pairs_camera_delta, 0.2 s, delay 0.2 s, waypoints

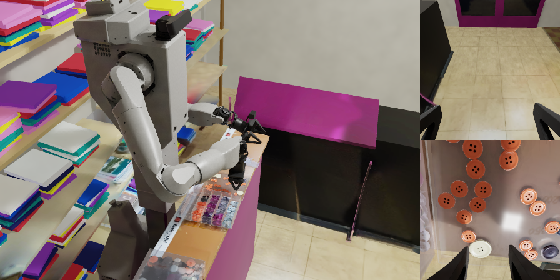R 119 202 1926, 0 82 57, 19 -56 81, 40. L 247 -14 2059, 87 48 -7, -35 52 -78, 89. Camera 1294, 0 -83 -56

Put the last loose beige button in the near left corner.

R: position x=+12 y=+12 z=-4 rotation rx=-0.4 ry=+0.5 rz=+0.1 grip=+1
